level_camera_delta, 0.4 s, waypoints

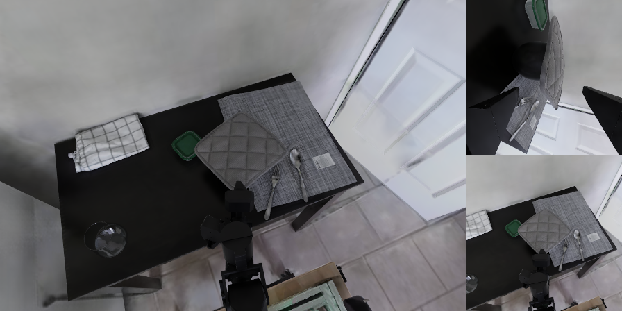R 14 632 212, 0 37 93, 0 -93 37, 86. Camera 768, 0 89 46, 100 0 0

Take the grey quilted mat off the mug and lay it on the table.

R501503508510500500489
